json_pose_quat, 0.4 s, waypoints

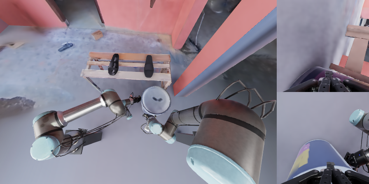R 213 -91 303, 36 3 -93, 44 88 20, 1. L 477 -47 50, 36 -82 -45, 41 -29 86, 0. Camera 104 4 1178, 38 1 -92, 1 -100 -1
{"right": {"position": [0.213, -0.091, 0.303], "rotation": [0.171, 0.240, 0.954, 0.061], "gripper": 0.001}, "left": {"position": [0.477, -0.047, 0.050], "rotation": [0.523, 0.803, 0.284, 0.040], "gripper": 0.000}}

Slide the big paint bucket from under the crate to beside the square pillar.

{"right": {"position": [0.232, -0.061, 0.298], "rotation": [0.176, 0.329, 0.928, 0.027], "gripper": 0.000}, "left": {"position": [0.499, -0.069, 0.046], "rotation": [0.521, 0.830, 0.197, -0.021]}}
